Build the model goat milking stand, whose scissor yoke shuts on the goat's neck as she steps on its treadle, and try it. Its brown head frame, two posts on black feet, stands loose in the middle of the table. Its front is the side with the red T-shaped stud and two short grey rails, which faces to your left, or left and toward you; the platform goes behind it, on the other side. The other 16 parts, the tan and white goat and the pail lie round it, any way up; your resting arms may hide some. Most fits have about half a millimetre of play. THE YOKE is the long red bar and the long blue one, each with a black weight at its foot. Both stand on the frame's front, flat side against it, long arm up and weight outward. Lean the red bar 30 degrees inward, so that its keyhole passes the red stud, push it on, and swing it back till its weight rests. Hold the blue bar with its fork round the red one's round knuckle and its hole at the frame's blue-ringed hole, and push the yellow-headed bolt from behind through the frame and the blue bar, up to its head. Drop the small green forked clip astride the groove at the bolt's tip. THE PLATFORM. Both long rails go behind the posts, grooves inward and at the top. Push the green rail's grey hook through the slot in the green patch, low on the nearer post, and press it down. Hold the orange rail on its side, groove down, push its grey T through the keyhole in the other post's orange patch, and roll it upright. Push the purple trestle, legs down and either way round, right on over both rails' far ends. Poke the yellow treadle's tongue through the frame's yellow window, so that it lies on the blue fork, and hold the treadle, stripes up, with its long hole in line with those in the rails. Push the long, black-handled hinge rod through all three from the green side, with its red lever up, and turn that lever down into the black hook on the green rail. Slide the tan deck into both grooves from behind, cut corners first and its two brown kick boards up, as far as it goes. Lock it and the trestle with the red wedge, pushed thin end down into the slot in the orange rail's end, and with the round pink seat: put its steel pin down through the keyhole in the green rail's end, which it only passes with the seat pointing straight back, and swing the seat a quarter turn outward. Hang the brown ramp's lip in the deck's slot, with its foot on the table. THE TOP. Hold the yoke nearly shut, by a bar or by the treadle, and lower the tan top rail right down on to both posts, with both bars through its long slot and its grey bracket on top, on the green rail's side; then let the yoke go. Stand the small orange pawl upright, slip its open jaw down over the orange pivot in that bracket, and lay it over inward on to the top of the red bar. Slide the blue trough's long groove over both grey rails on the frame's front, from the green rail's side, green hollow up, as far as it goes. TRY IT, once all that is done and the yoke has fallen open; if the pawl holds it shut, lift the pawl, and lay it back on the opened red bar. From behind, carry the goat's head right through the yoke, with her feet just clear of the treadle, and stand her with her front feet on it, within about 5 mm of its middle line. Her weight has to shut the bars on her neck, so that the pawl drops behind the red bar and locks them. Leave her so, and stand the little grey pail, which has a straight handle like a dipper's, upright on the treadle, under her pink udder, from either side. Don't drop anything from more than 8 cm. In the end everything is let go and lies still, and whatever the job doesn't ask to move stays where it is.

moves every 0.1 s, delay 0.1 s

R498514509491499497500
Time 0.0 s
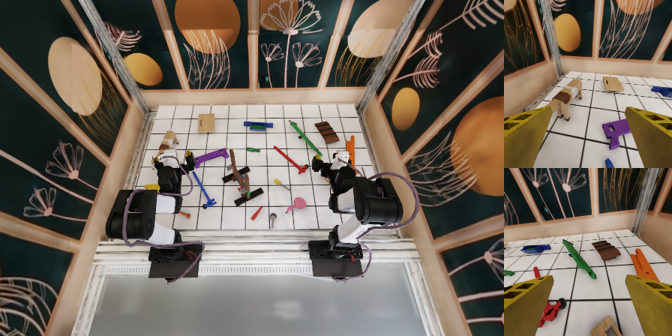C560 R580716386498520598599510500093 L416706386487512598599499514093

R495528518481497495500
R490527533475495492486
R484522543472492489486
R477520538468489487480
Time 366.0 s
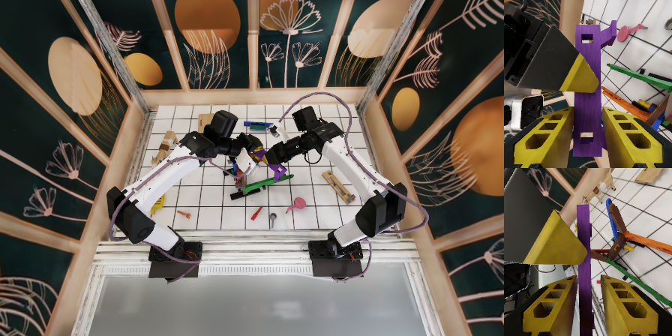C560 R508679356420559499543559568028 L507673361572564525444576466033

R503492503503501501500
R502492502503501501500 L502499500
R502492502 L502499500
R501493501
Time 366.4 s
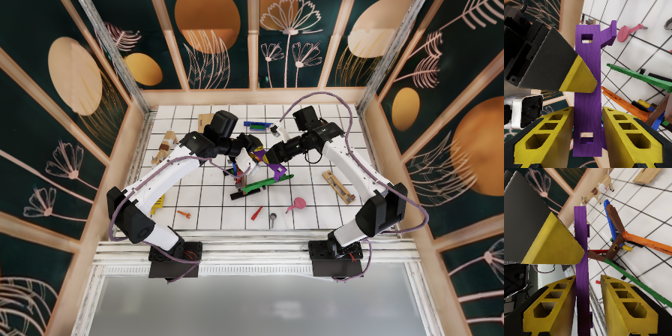C560 R509679357420560500544559568028 L506673361572564525444576466033

R501493500 L501499500
R500494499
R500496499
hold
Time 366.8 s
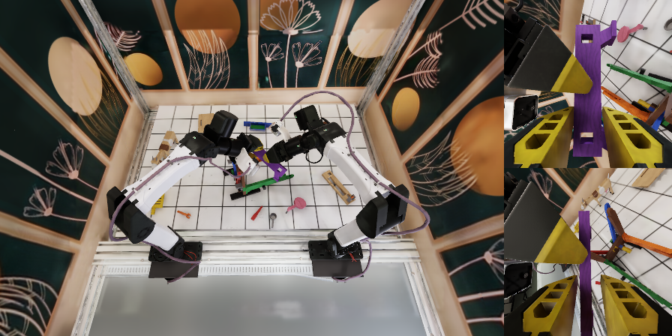C560 R509677357419559502543558569028 L507673361572564525444576466033

hold
hold
hold
R499501500500500500472
R499501500500500500472
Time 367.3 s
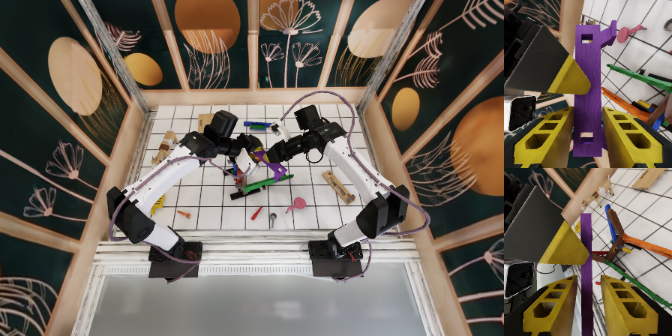C560 R509677357419558502543558570020 L507673361573564525444576466033

R500501500500500500490
R500502501499500499489
R500502500499500499489
R500503500
R500502500
R500502500
R500502500
R500503500
R500503500
R500502500
R500503500
R500503500
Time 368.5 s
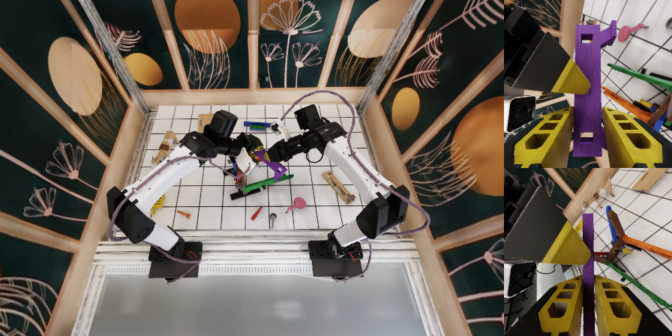C560 R509676357419558502543557570012 L507673361573564525444576467033

R500503500
R500503500
R500503500
R500503500
R500503500 L500501499499499501514
R500503500 L499502498498500501512
R500503500 L492500494497500502511
R500500498 L485497490496501503500
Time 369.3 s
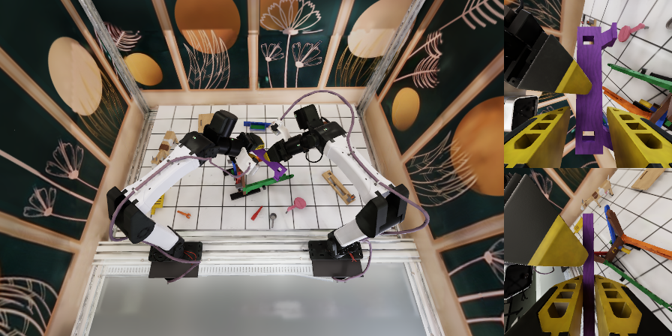C560 R509677358419559502544557570012 L507673361573564525445576467045

R500497497 L477485488498501501500
R500497497 L470471490502499499500
R500497497 L477471493503500499500
R500497497 L488479493503502500500
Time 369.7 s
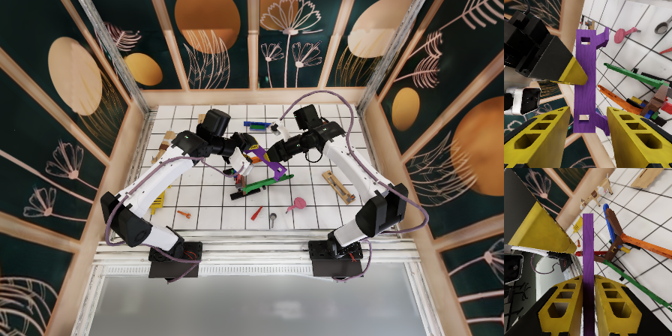C560 R509678358420560502544557569012 L501669359572564525446576464045

R500497497 L496493494501503501500
R500497497 L497502496500502502500
R500497497 L497502497500502502500
R500497498 L497502498500502502500
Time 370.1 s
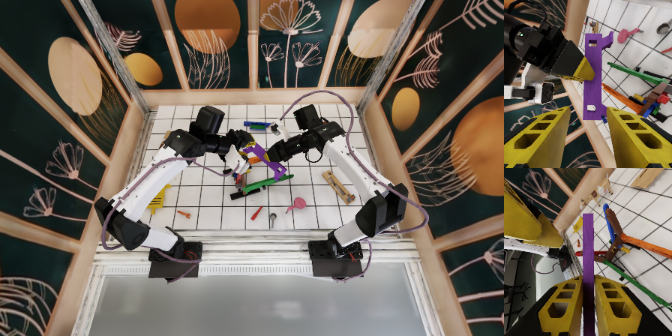C560 R509678358420560502544557569012 L499665359574562526447577465045

R500497498 L497501498
R500497498
R500497498
R500498498 L500497501
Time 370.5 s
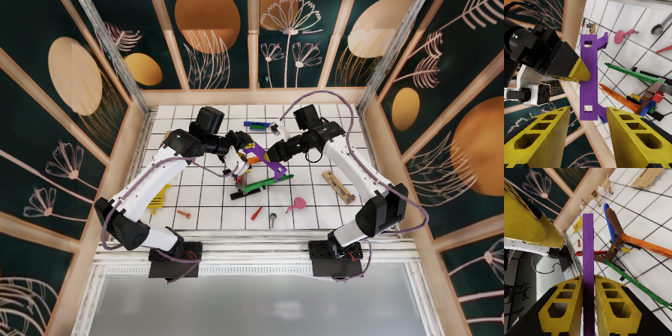C560 R509678358420559501544557569012 L498666358573564525445576466045

R500498499 L501497501
R500498499 L501497501
hold
hold
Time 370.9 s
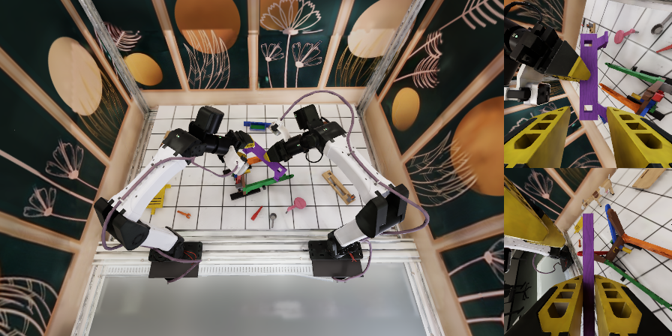C560 R509677357419559501543558570012 L498666358573564525445576466045

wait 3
R508509516503507493490 L489497490496502502500
R517518531506513485490 L477493480492504504500
R529529551510520479490 L468475477488502502494
R538536566512524475490 L465460476485501500494
R543542572512525474490 L471478495477496495488
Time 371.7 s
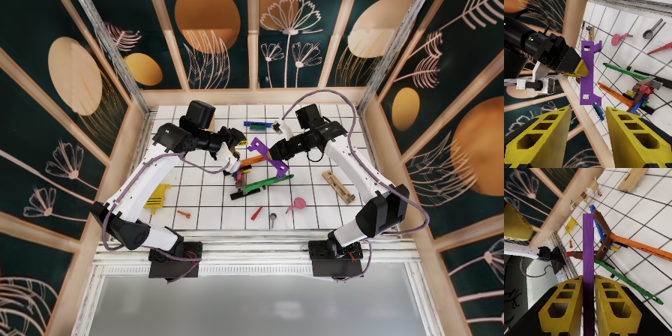C560 R514681363426566511555550567012 L492658356573565523445575463040

R545546574512524475490 L478510514467493493491
R548547571513522477490 L481556526458490493486
R550549567513521477490 L482573529456488491491
R553557560512520477490 L479576518458487488486
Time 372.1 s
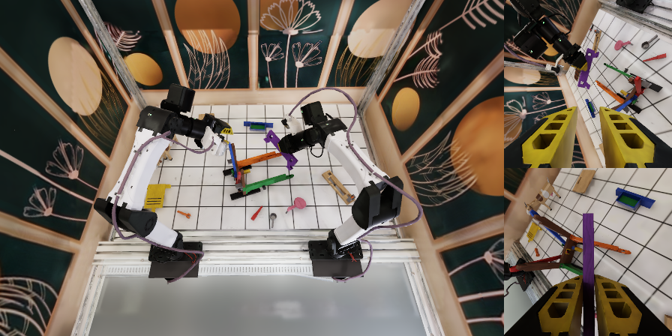C560 R528692379446579531577532555012 L482657363576564516455568442023

R554561556511520477490 L478572514462487486490
R552565548511520477490 L477572509465486484490
R549566542511521478490 L477573505466485483495
R531566526508518482490 L477574498468485482500
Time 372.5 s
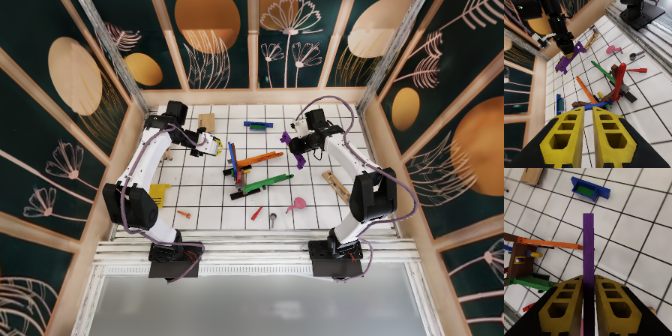C560 R542709389468585542590514541012 L472680368580559505474544414006

R515565513506515485490 L478573496471485481500
R500550504504510490490 L483576491473485483500
R489538498502505493490 L487578487473485485500
R491522502503502495490 L503574487478488488500
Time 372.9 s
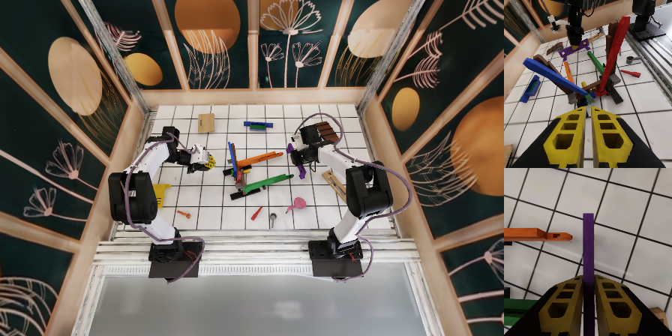C560 R547727387482589542595504532012 L463704366587549505495519402004

R498515506503502495490 L514569490483490492500
R504513508503503494490 L526550495490493494500
R505513507502503494490 L534535499495496495500
R504513507502503494490 L532521495497499495500
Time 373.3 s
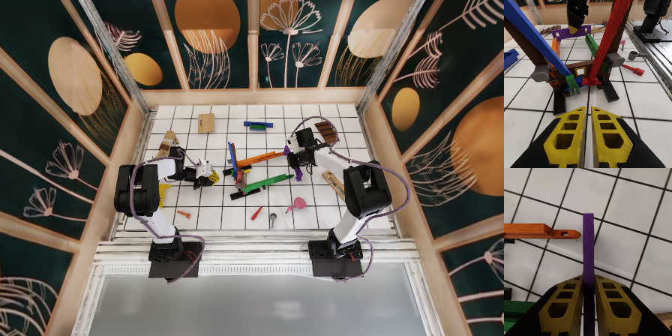C560 R544729386481588543594504533012 L466724362589545506505503400004

R504513507502503495490 L525517488495501496500
R504513507502503495490 L513514487494501498500
R504513506502503495490 L507513488493500499500
R504511505501502495490 L503512489493500499500
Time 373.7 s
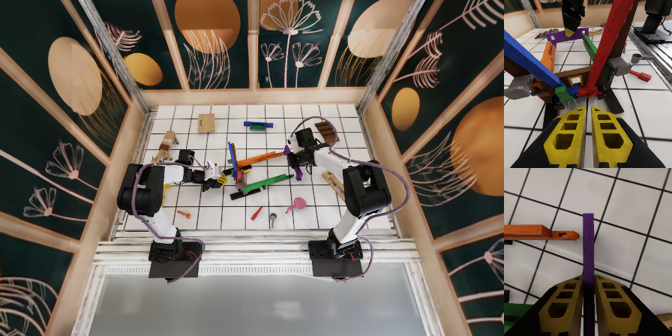C560 R544730387483588544595503533012 L473726362590542506504505400004

R503507503501502496490 L503513487492500499500
R502502503 L503513486492501499500
R501499502 L502514486492501499500
L502511487493501499500
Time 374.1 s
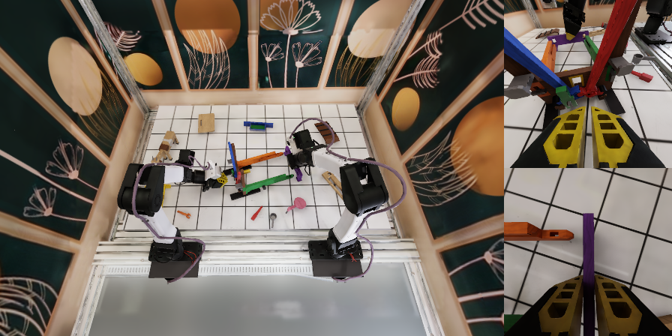C560 R545732388487589544595499531012 L473726362591542506505504400004

L502505492496500499500
L502500496
L501499499
L500498501
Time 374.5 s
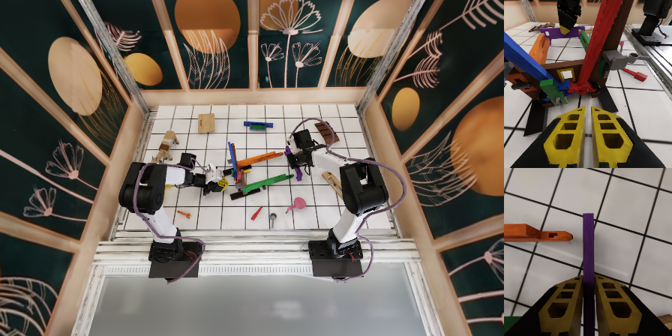C560 R545732388487588545595498530012 L473730359591542503505498400004

hold
hold
hold
R495502500500500501490 L504501505502500500500
R490503501501501502490 L509503510504499500500
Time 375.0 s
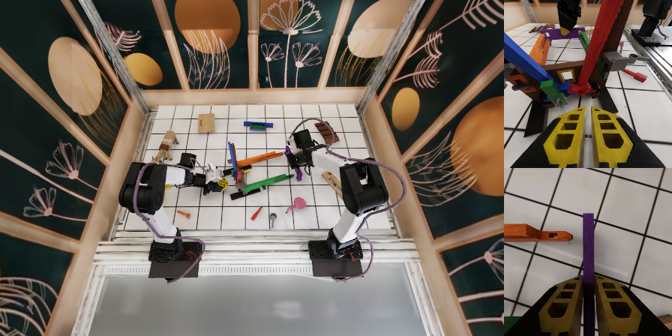C560 R545732388487588545595498530012 L473729359591542503505498400004

R488504500 L513507509504500500500
R489505500 L513513506
R495503501500501500490 L509512504500500501500
R499502502 L505509503499499502500
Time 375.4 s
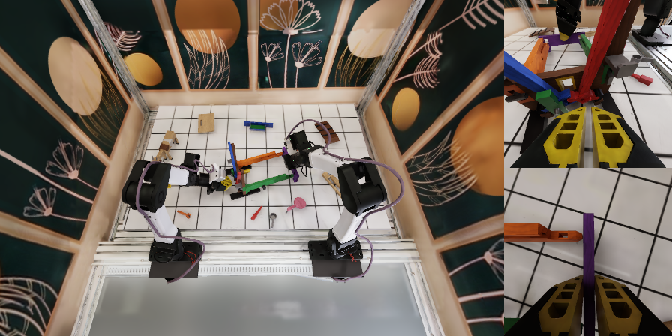C560 R541733387486588545595500531012 L477730360592540503503501400004

R501501503 L503506505
R501500503 L503505505500499503500
R501499503 L503505505500499503500
R500499503 L503506505500499503500
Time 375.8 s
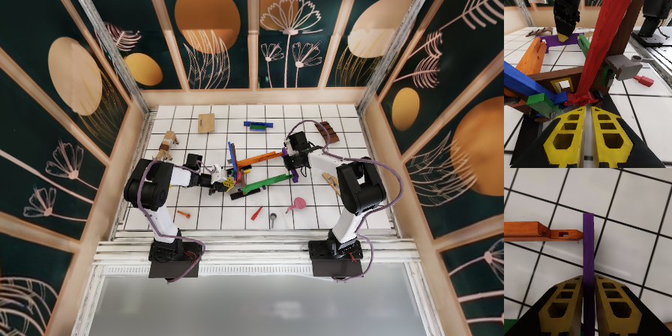C560 R541733387486589544595500531012 L479731360592539502502500400004

R500499503 L501505506501498503500
R500499503 L500505507501498503500
R500498503 L499505507501498503500
R499498503 L499506506501498503500
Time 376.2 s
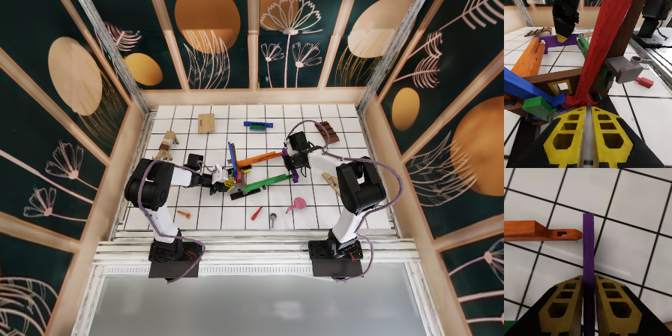C560 R541734387487589544595499530012 L480731359592539501502499400004

R499498502 L499506506501498503500
R499498502 L499504505501499503500
R499498502 L499502504
R499498502 L500500503
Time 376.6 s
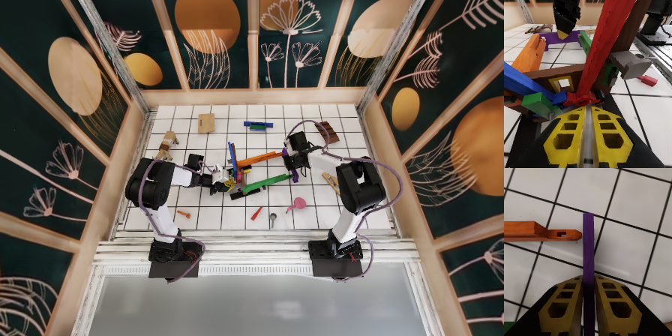C560 R542734387487589544595499530012 L480732360591541502503499400004

R499498502 L500500502
R499498502
R499498502
R499498502
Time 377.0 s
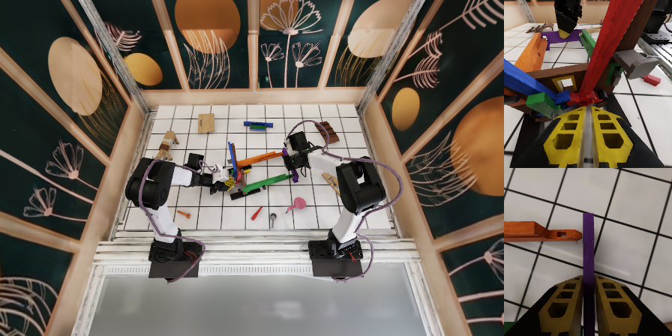C560 R542734387487589545595499530012 L480732361591542503504500400004

R499498501
hold
hold
hold
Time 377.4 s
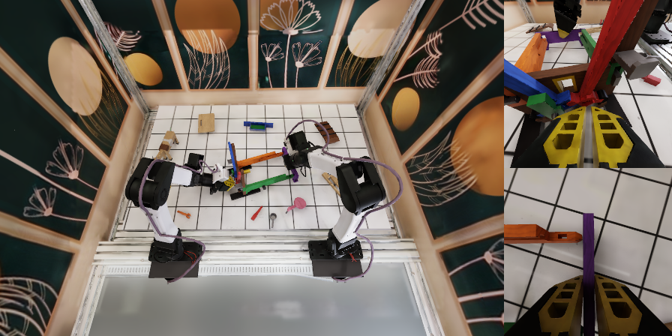C560 R541733388487588545595499530012 L480732361591542503503500400004

hold
hold
hold
R500499499500499500490
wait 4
R501499498
R502499498
R502499498
R502500498
R502499498
R502499498
R502499498
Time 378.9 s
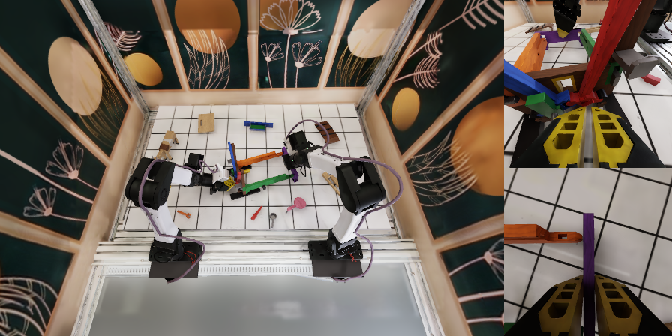C560 R541733388487588545595499530012 L480733361591542503503500400004

R502499498
R501500498
R501499498
R501499498
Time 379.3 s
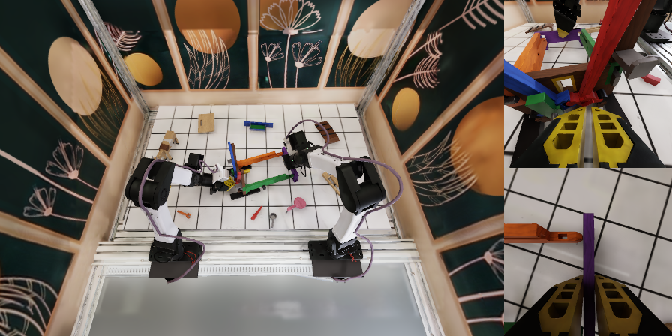C560 R541733388487588545595499531012 L480733361591542503503500400004

R501500498
R501500498
hold
hold
hold
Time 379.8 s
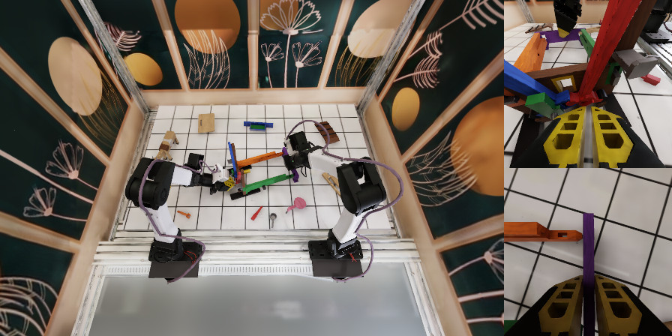C560 R542733387487588545595499531012 L480733361591542503503500400004

hold
R500501500
hold
R500502501
R500503501499501500490
R497503500
R495503498
R492503498
R490503497
R488503496
R488503496
R488503497
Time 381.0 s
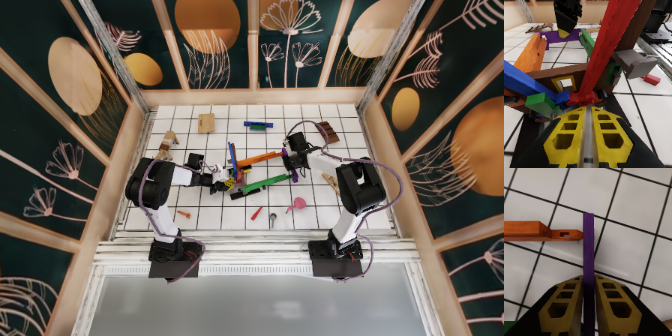C560 R541733387488588546595497530012 L480732361591542503503500400004

R488503497498500502490
R488503497498500503490
R488503497498500503490
R488503497498500503490
R488503497498500503490
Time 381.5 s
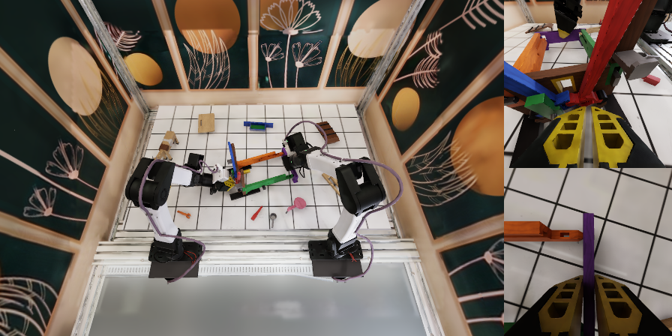C560 R541733387489588546595496530012 L480732361591542503503500400004

R489503497498499503490
R491503498498499503490
R491503498498499503490
R491503498498499503490
R492503498498499503490
R492502498498499503490
R492502498498499503490
R492502498498499503490
R492502498498499503490
R492502499498499503490
R492502499498499503490
R492502499498499503490
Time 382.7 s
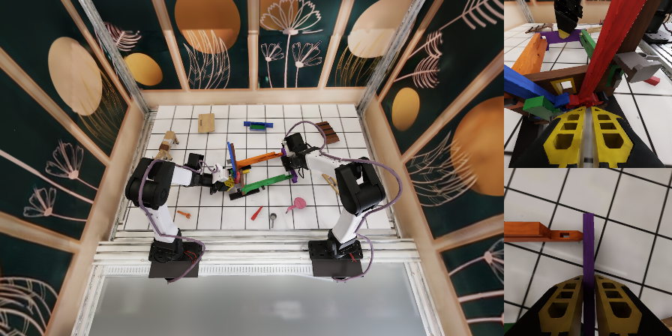C560 R540733386490588546595495529012 L479732361591542503503500400004

R492502498498499503490
R492502498498499503490
R495502498498498503490
R498502499498498503490
R500502500498498502490
R503501501498498502490
R503502501498499502490
R502502501498499503490
R502503501498499502490
R502504501498499502490
R502504501498499502490
R503504501498499502490
R503504501498499502490
R502504501498499502490
R502503501
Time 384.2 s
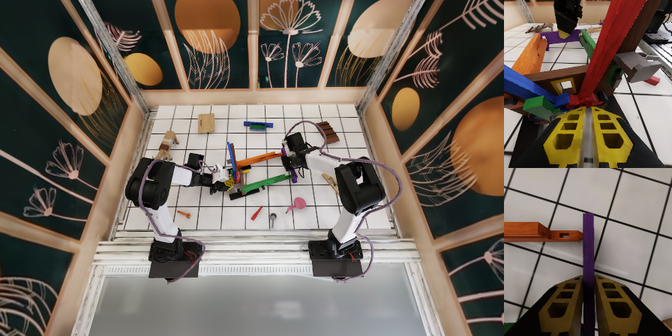C560 R540734386488589545595497530012 L479732361591542503503500400004

R504502501
R508502502
R508502502500500497490
R507502501
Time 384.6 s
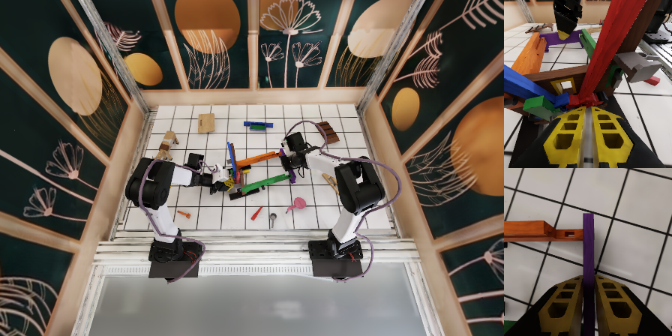C560 R538734386485589544595501531012 L479732361591542503503500400004

R507502501500500497490
R507502501500500497490
R506502501
R506502500
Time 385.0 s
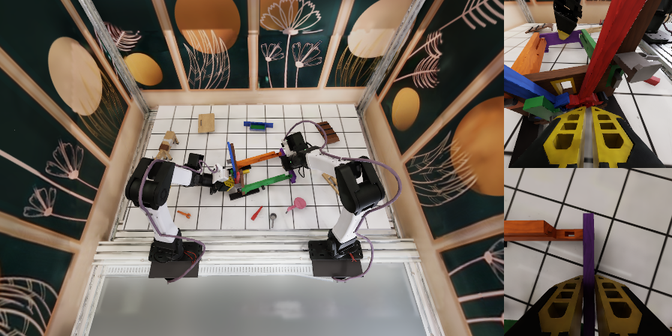C560 R538734386485589544595501532012 L479732361591542503503500400004

R506502500
R505502500
R503501499500504498490
R501501499500505498490
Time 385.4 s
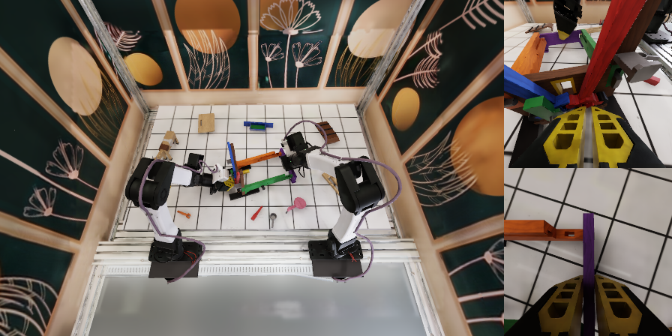C560 R539734386485589544595500532012 L479732361591542503503500400004

R498501498499504499490
R497502497499504499490
R497501496499504498490
R497501495499503498490
R495501495499503498490
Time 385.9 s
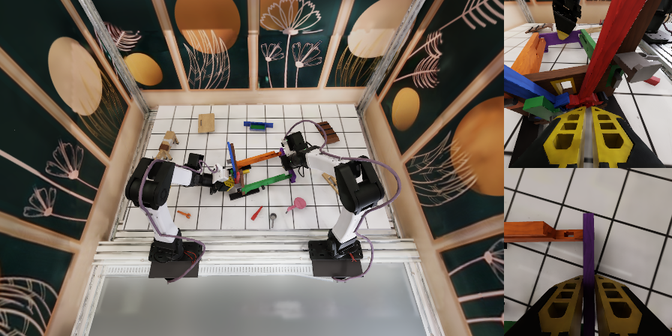C560 R538734387485589544595501531012 L479732361591542503503500400004

R494500495
R493501495
R492501495
R492501494
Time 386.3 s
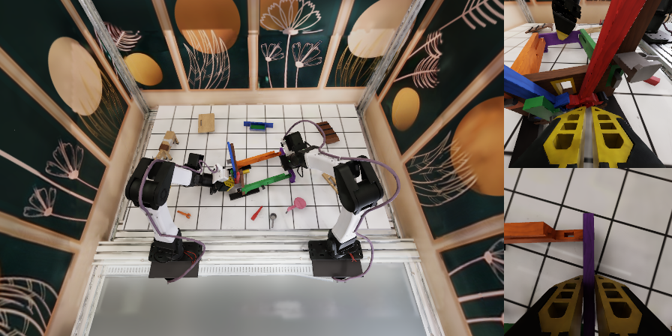C560 R538734387486589544596500530012 L479732361591542503503500400004

R493502493
R494501493
R494501493
R493501493
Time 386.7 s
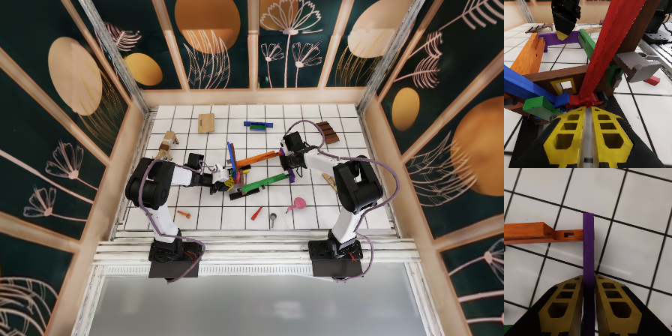C560 R538734387487589545596499528012 L479732361591542503503500400004

R494501493
R494501493
R495501494
R496501494
R496501495
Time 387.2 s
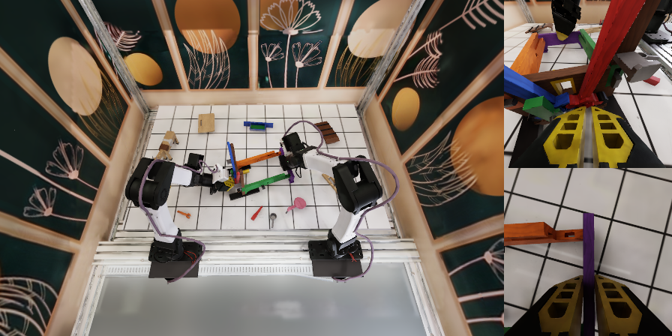C560 R537734387489588545596498527012 L479732361591542503503500400004

R497501495
R498500496
R498500497
R499500498
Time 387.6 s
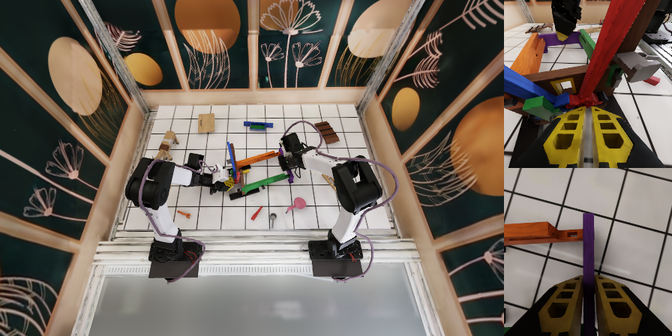C560 R537734386489589545596498527012 L479732361591542503503500400004

R499500498
R499500498
R499500498
R499500498
hold
hold
R500500499
R501500500
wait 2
R501500500500500500514
R501500500500500500511
